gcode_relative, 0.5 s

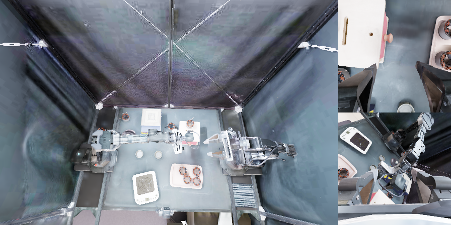R -4 -191 404, 1 89 -45, 64 34 69, 65. L 79 -89 160, 6 -48 -88, -99 -13 0, 64. Camera -178 5 1151, 44 0 -90, 2 -100 1

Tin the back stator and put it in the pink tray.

T1 G91 G1 X0.0 Y0.0 Z0.0 A0.0 B0.0 C0.0 S65.2
T2 G91 G1 X55.4 Y-4.5 Z19.6 A-2.8 B-0.4 C5.5 S65.2
